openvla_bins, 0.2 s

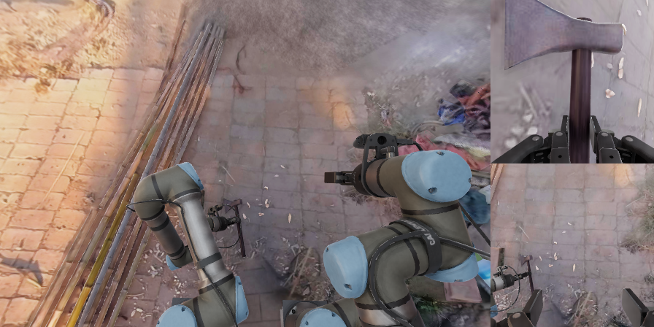R 277 42 640, 0 7 100, 100 4 -1, 87. L -46 324 1311, 63 8 77, 72 -42 -55, 26. Camera 1353, -1 -52 -86

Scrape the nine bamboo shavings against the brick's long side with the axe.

128 128 128 128 128 128 254 106 131 127 128 127 127 1
